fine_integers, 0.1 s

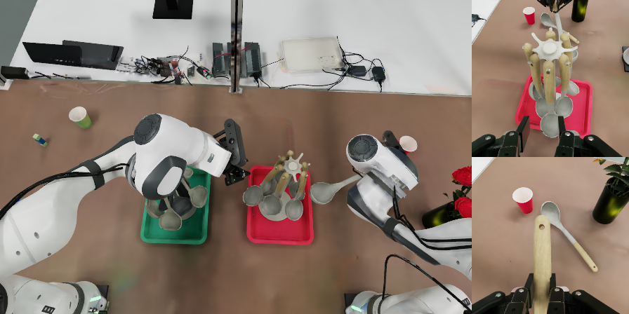R 442 -485 305, 21 -48 -85, -92 -39 -1, 21. L 372 -40 447, 13 -58 -80, -98 -19 -2, 37. Camera 25 -16 1267, 42 0 -91, 4 -100 2
44198,-48469,30522,23079,-15305,6571,2107,37152,-4005,44736,20458,-17040,6959,3690

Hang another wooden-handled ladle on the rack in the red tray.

37651,-42945,34141,24846,-11102,9059,9,36800,-3624,44655,20463,-17126,6914,3697
